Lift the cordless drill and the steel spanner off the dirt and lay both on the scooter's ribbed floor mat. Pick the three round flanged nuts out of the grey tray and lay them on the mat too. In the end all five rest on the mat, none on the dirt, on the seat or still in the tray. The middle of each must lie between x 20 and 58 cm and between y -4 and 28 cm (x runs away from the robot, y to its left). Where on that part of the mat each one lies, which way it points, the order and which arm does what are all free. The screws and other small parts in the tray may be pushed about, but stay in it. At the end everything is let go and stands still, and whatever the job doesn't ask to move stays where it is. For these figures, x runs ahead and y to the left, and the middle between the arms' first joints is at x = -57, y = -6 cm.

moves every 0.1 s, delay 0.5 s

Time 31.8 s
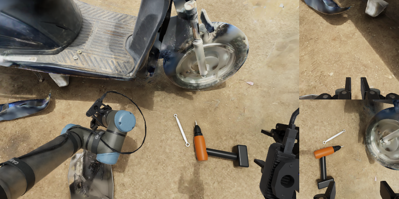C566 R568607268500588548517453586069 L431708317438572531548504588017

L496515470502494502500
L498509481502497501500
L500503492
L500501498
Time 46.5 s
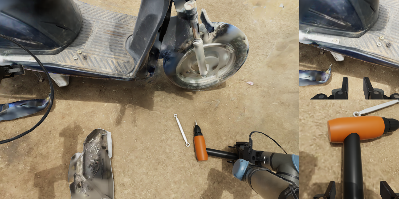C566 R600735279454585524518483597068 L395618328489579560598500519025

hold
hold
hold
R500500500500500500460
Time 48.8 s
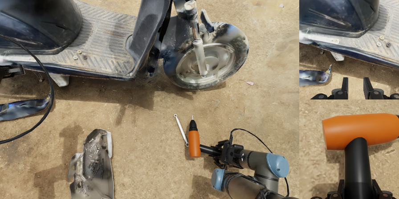C566 R576727282455585528530485594041 L395618328489579560598500519025

R444462501500511502490
R443462501500510502490
R443461501500510501490
R443462500499510502490
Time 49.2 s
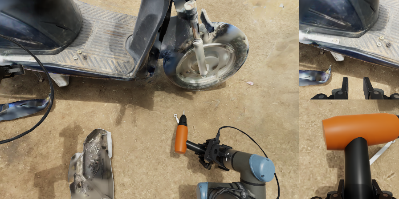C566 R556714282458585532542486590041 L395618328489579560598500519025

R444462500499510502490
R444462501500510502490
R443460503500510502490
R443460503500510502490
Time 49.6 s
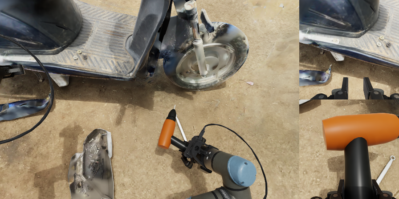C566 R536701283461584537554488583041 L395618328489579560598500519025

R444460506500511502490
R444460507500511502490
R444460511500511502490
R444460512500510502490
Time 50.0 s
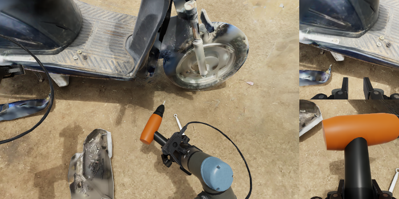C566 R516688283465584541564490576041 L395618328489579560598500519025

R445460514500510502490
R446461516499510502490
R447461518499510502490
R447462520500510501490
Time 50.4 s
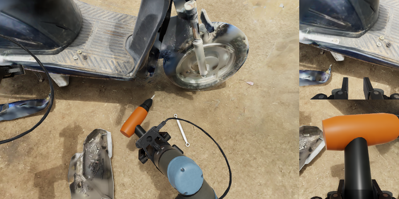C566 R496675285469584545574492567041 L395618328489579560598500519025

R447462521500511501490
R447462522500511502490
R467475514500507502490
R486488506
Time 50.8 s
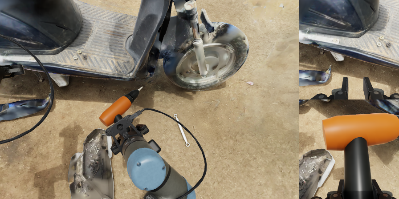C566 R476661291473584547582494557041 L395618328489579560598500519025

hold
R501498501
R501498501
R500498501
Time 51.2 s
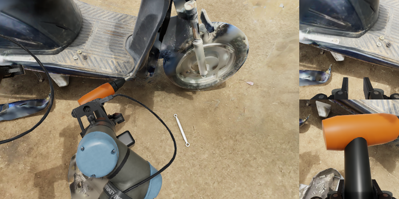C566 R457648298478584550589496546041 L395618328489579560598500519025

R500498500
R500498500
R499497503
R494497510
R487495521
R480494532
R475494543
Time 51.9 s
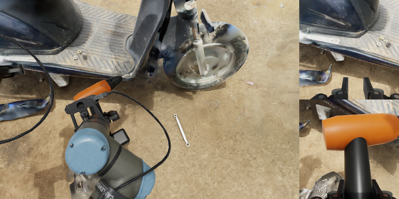C566 R456647299478584551589496545041 L395618328489579560598500519025

R472494554499500499490
R472497563
R473499571
R476504576
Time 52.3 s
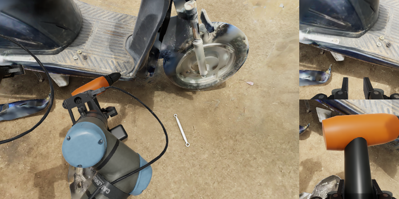C566 R453645304478583551589496545041 L395618328489579560598500519025

R479508581
R485514583
R492518584
R498523583
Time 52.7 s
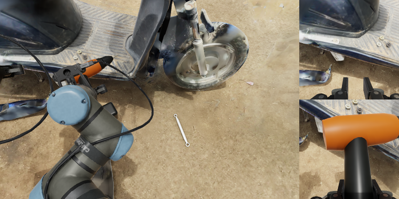C566 R444643324478584550589496545041 L395618328489579560598500519025

R504526579
R509528573
R514529566
R517528558
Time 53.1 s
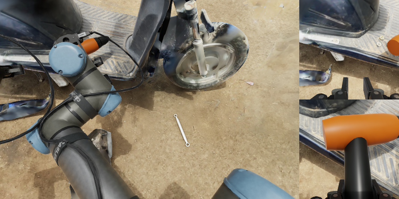C566 R437645353478584550589496545041 L395618328489579560598500519025

R517527549
R516523538
R513518528
R508512516
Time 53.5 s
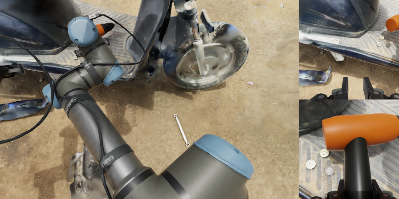C566 R440654381479584550589496545041 L395618328489579560598500519025

R503506507
R501503501
hold
hold
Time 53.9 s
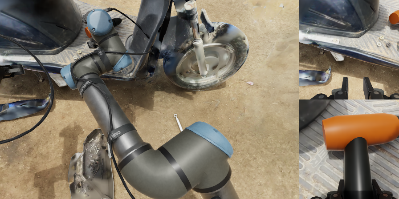C566 R446662398479584550589496545041 L395618328489579560598500519025

hold
R500502500
R500503500
R500504500
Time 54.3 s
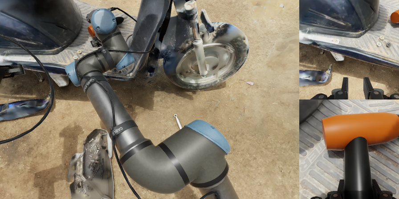C566 R447664401479584550589496545041 L395618328489579560598500519025

R500505500
R500505500
R500505500
R500504500
R500504500
R500505500
R500506499
R500507499
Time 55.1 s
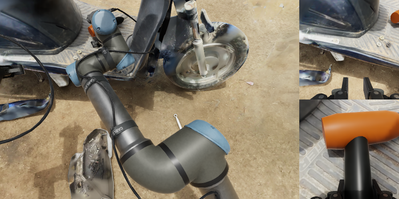C566 R447665400479584550589496545041 L395618328489579560598500519025

R500500500
R500500500
hold
hold
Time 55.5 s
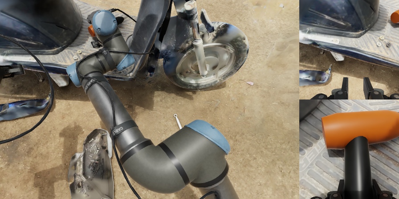C566 R447666401478584551589496545041 L395618328489579560598500519025

hold
R500500500500500500520
R500499500500500500520
R503490494500500500520
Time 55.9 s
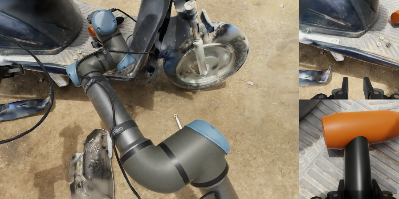C566 R448666400479584550589496545041 L395618328489579560598500519025

R505481488500500500514
R509469476501500501500
R510464468502500501500
R512462457504500503495
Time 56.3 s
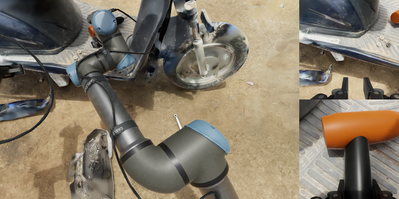C566 R448666400479584550589496545044 L395618328489579560598500519025

R512463453506500504495
R512466449507500505492
R511465449507499504500
R512466449506499504494
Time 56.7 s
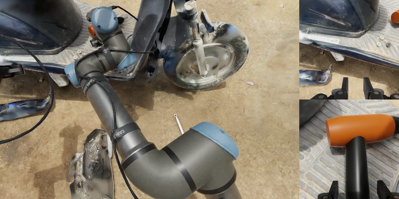C566 R450658395478583551589496545061 L395618328489579560598500519025

R512466449506499504500
R512466449506500505494
R511466449507500505500
R512466449507500505493
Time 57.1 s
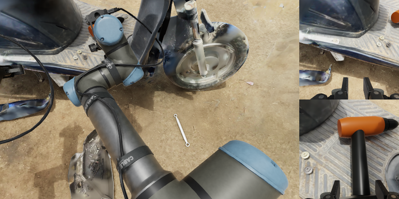C566 R454645379474578557589497545054 L395618328489579560598500519025

R512467449507500504500
R512467449506500504493
R512467450506500504500
R512466450506499505494
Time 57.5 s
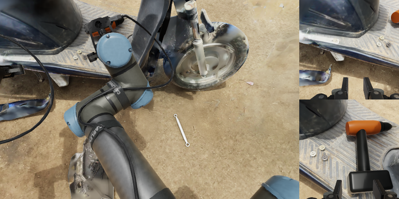C566 R458632360470572563589498545048 L395618328489579560598500519025

R512467449507499505500
R508479467504500503500
R503492485
R499502500
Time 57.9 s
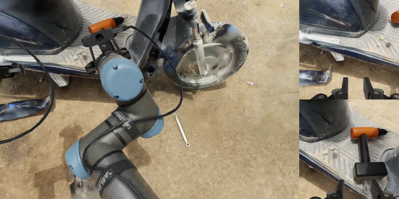C566 R462619342466564569589499545041 L395618328489579560598500519025

R499503500
R499503500
R499503500
R499502500
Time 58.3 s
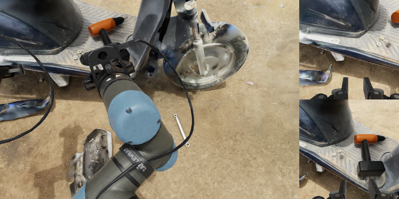C566 R466609327462557573589500546037 L395618328489579560598500519025

hold
hold
hold
hold
R504510504
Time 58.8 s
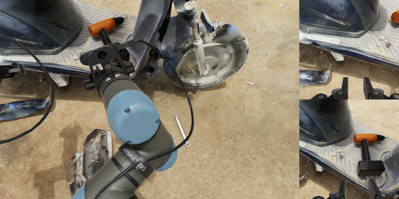C566 R466609327463557573589500545037 L395618328489579560598500519025

R516539512498501497500
R536581522495502494500
R560621525492504492500
R546589516494503495500
R561603509493503494500
R581620498490503494500
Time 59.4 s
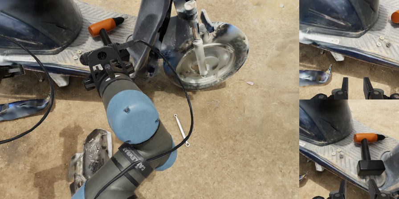C566 R466611328463558573589500545037 L395618328489579560598500519025

R575609497491503494500
R580604481490504496500
R590606464490504496500
R583596466490504496500
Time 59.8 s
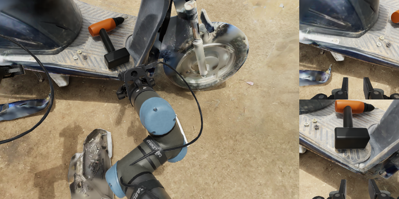C566 R483645335470566569591497542037 L395618328489579560598500519025

R575580455491503498500
R572572444490504499500
R565564448491504499500
R549545452493503499500
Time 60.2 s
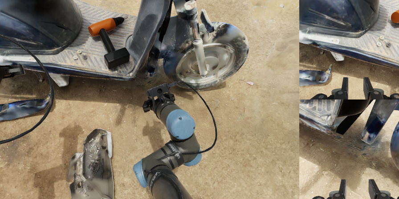C566 R510684331477575562592496538037 L395618328489579560598500519025

R538533458495502500500
R539534455494502500500
R516514480
R504503494
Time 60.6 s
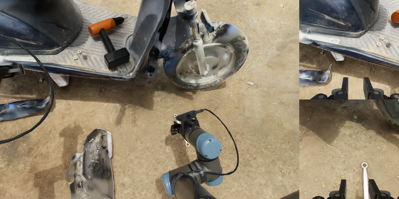C566 R540716313483583553594498534037 L395618328489579560598500519025

hold
hold
hold
R499505504
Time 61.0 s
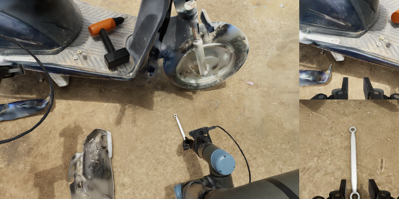C566 R553728298484587547595500531037 L395618328489579560598500519025

R495521515
R490541528
R487556533
R487557529
R491543518
R496522508
R499506502
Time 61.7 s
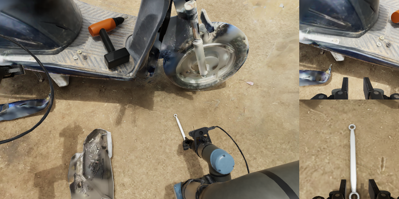C566 R552733301484587547595500531037 L395618328489579560598500519025

R500502499
R499504502
R500503499
R499504502
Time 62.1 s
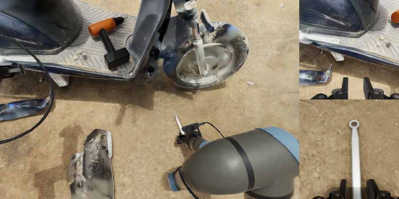C566 R549750310484587547595500532037 L395618328489579560598500519025

R500502499
R500502499
R500502499
R500502499499500500464
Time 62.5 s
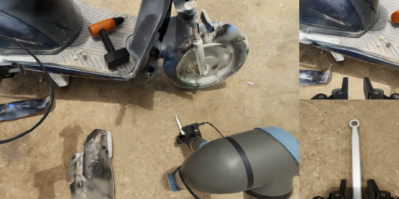C566 R549750310484587547595500531037 L395618328489579560598500519025

R500502499499500500464
R500502498499500500465
R500501498499500500481
R500502498499500500485
R500500500500500500500
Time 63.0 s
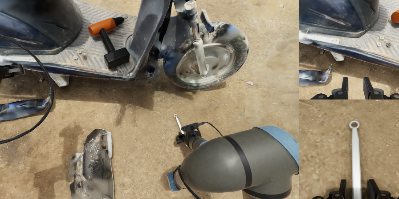C566 R549750310484586548595500531036 L395618328489579560598500519025

R500500500
R500498500501500500514
R500498501
hold
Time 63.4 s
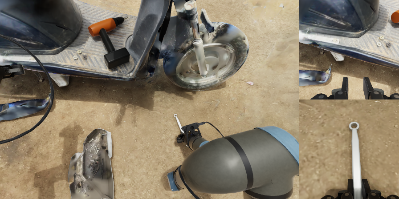C566 R549749310484586548595500531016 L395618328489579560598500519025

R500500500499500500493
R500500500500500500486
R500500500500500500487
hold
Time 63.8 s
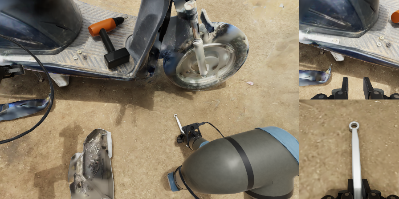C566 R549749310484586548595500531020 L395618328489579560598500519025

hold
hold
hold
hold
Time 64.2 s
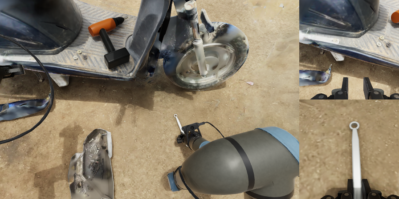C566 R549749310484586548595500531017 L395618328489579560598500519025

R499492499500500500484
R498483499500500500484
R491466492500499501484
R484457487
R473448485500499502490
R467446489500499502490
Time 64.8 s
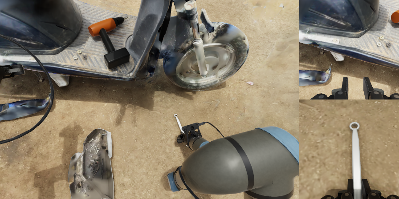C566 R549749310484586548595500531016 L395618328489579560598500519025

R460446495500498502490
R456448498500498502490
R453451502500498502490
R453451503501499503490
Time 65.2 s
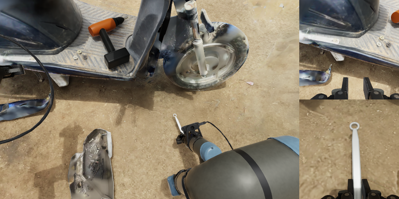C566 R545738307483586547595501532016 L395618328489579560598500519025

R453451504
R452450503501499502490
R451450504500498502490
R451451504500498503490
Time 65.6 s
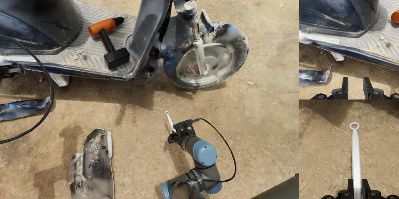C566 R531719305480586546594503534016 L395618328489579560598500519025

R451453504500498503490
R450453503
R449454504500498502490
R448454504
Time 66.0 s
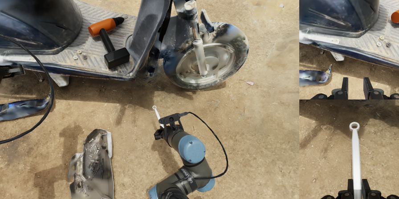C566 R514702306477586546593505536016 L395618328489579560598500519025

R448456504501498503490
R447457503
R447458503500499503490
R445458503500499502490
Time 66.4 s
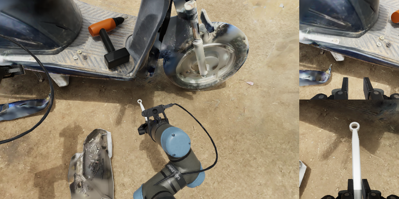C566 R497686307474585545592508538016 L395618328489579560598500519025

R445459504500498503490
R444461503
R445462504500498502490
R444462503
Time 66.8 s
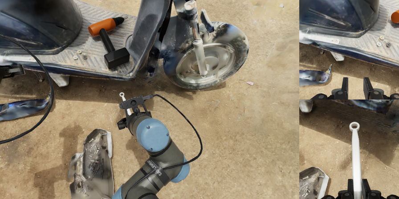C566 R478671309471584545591510540016 L395618328489579560598500519025

R465475503
R484489501
hold
hold
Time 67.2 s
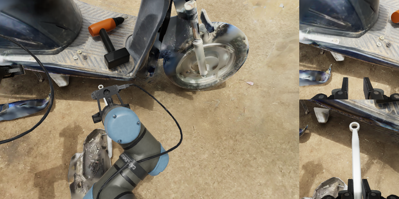C566 R459657310468584545590513541016 L395618328489579560598500519025

R498499503
R493498511
R486497523
R479496536
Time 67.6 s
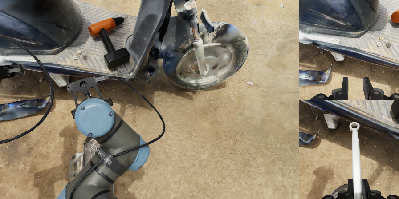C566 R447649311467583544590513542016 L395618328489579560598500519025

R474497547
R471499557
R471502565
R472506570
R475510573
R480515573
